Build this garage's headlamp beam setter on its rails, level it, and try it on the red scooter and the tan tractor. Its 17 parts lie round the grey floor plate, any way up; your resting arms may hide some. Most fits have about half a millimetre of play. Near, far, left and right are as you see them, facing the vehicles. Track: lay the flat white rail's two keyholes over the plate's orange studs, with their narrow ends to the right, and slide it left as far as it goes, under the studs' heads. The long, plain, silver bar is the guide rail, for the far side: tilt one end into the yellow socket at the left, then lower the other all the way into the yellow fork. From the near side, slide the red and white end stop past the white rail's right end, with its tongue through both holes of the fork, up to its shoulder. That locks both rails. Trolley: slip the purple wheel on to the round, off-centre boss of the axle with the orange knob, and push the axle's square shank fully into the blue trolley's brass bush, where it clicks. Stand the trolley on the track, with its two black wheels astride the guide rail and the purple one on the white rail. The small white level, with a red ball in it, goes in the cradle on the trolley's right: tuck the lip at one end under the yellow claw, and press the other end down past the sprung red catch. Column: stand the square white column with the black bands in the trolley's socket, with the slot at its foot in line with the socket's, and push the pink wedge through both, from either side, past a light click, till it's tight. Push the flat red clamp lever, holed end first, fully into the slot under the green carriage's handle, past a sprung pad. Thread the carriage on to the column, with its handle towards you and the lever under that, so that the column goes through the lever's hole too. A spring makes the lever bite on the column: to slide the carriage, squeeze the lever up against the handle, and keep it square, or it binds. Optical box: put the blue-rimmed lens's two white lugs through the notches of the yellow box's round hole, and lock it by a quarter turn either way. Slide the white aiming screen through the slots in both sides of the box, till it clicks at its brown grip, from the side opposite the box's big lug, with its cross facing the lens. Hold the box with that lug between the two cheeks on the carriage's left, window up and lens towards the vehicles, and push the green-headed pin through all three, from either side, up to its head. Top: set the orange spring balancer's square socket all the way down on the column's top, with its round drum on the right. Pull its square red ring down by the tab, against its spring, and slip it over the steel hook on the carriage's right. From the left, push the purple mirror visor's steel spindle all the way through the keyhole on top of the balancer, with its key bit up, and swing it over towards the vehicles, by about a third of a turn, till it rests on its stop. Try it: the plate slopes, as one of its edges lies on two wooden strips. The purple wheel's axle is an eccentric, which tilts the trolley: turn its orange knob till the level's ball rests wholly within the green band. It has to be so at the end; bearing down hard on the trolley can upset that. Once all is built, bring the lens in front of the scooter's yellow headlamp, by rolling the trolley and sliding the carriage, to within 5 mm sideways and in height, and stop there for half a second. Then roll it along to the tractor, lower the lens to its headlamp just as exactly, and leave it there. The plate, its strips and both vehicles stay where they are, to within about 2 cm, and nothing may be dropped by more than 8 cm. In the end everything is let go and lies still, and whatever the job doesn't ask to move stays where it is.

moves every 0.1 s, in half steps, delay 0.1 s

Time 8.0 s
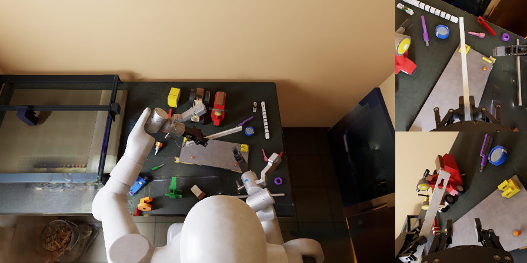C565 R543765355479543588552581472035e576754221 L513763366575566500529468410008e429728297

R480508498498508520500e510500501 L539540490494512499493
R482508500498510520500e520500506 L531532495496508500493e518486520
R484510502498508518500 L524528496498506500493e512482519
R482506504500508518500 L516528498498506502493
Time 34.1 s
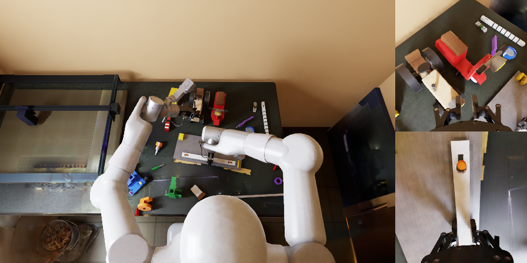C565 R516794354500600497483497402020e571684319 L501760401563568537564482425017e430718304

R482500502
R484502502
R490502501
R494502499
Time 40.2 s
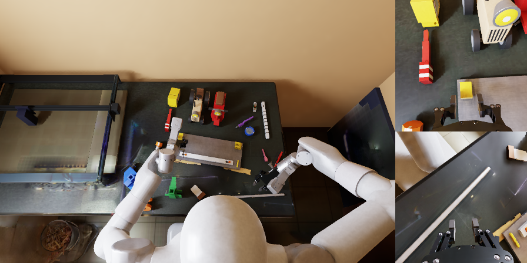C565 R566782319444577470429474565028e630678286 L480789380512572568598500482034e428747269

R522508478484538502500 Le491492507
R520510482484538500500 Le489492507
R518510484484538498500e528530436
R513510485484536498500e526534434
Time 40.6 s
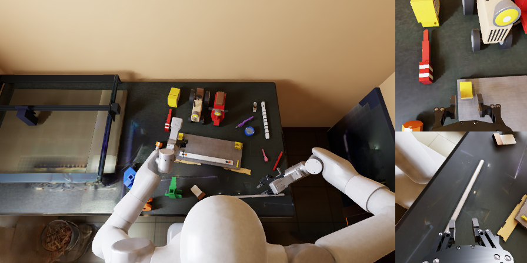C565 R570783316436574478450481584028e636682276 L480789380512572568598500482034e427746270

R508512483484540502500
R504516480482538500500
R501514486484534500500
R501512490490522499500
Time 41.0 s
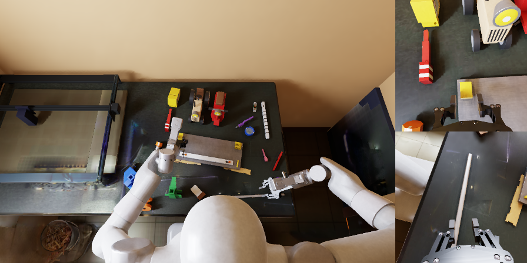C565 R571785314431572488474491596028e640686266 L480789380512572568598500482034e427746270

R499512490490520499500e506514474
R495512493490524501500e504514476
R495516489488524501500
R499512490492512499500
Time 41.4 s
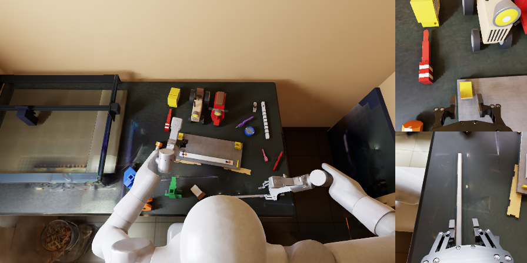C565 R570786314430571495490497599028e641687261 L480789380512572568598500482034e427746270

R501506492
R501506494
R501506494
R501504494
R500504496
R502504496
R502506496
R502506496
R502504496
R502504496
R502504496
R502504496
R502504496 L503506506
R500504496 L505514515498500498500
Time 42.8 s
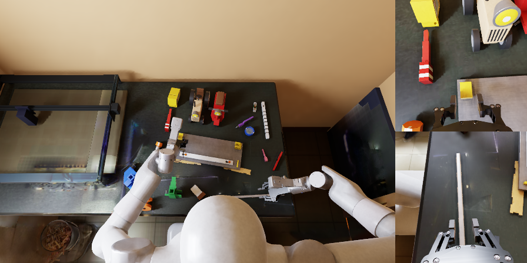C565 R570787313430571496493499600028e642687260 L480789380512572568598500482034e427746270

R500504498 L504516516
L503512514
L505510511
L505508509
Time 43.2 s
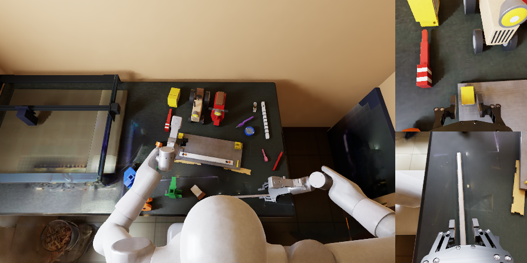C565 R570787313430571496493499600028e642688260 L480792383512573568598499483034e428746272

L503506506
L503506506
L503508506
L504504504
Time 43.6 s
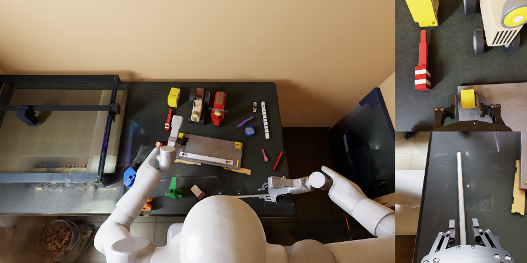C565 R570787313430571496493499600028e641688260 L480793384512573568598499483034e429746273

L504502504
L504502504
L504502502500500500466
L502500500500500500466
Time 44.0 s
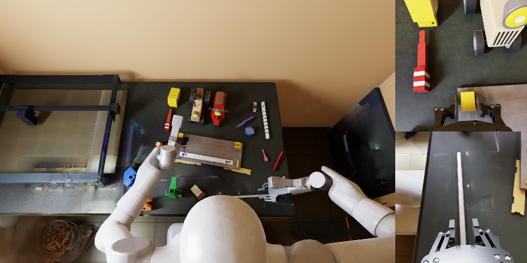C565 R570787313430571496493499600028e641688261 L480794385513573567598499483028e429746274

L502498500502500500477
L500498500502500500479
L502500500500500500479
L502498500500500500479
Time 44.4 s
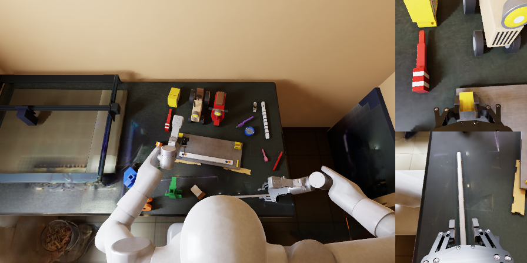C565 R570787313430571496493499600028e641688261 L481794385512573568598499483021e429746274

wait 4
L506500497
L513500495
L517498494
L521498492
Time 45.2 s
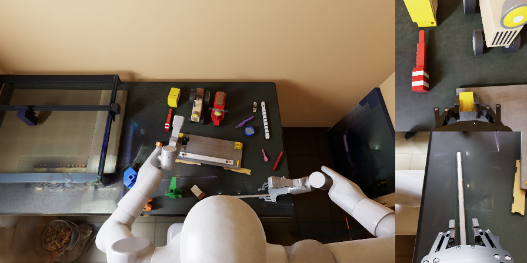C565 R570787313430571496493499600028e641688261 L481794384512573568599500483021e430746274

L523498492
L523498492
L523498492
L521498492
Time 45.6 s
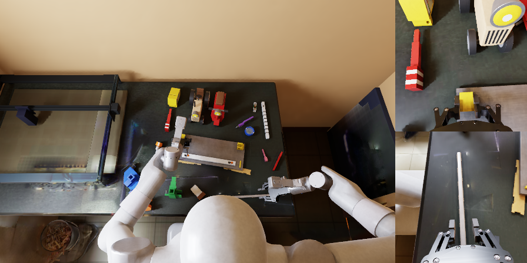C565 R570787313430571496493499600028e641688261 L484794383511573568599500484021e432747273

L519498494
L517498494
L519498494
L519498494
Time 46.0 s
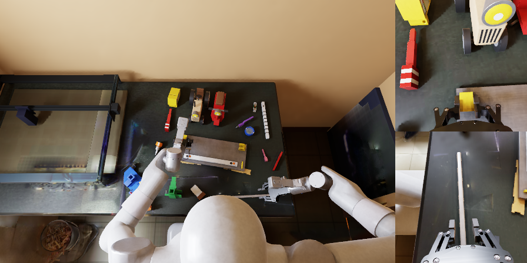C565 R570787313430571496493499600028e641688261 L486794382511573568599500484021e433748273

L515498495
L508498497
L506498499
L506498499
L506498499
L506498499
L506498499
L506498499
L504498498
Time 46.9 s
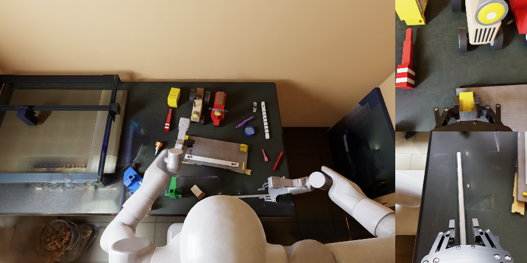C565 R570787313430571496493499600028e641688261 L487794382512573568599500483021e433748273

hold
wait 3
L502500500500498500514
L502500500500498500511
L500500500500498500509
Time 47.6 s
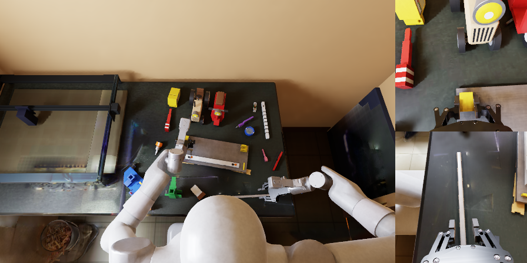C565 R570787313430571496493499600028e641688261 L488794381512572568599500483026e434749272

L494504501
L494504501
L492504501
L492504499
L492504499
L492506499
L492506501
L492506501
L494506499
L492506499
L492506501
L492506501
L492504499
L492506499
L492506499
L492506499
L492506499
L488480477
L484454452
L489466465
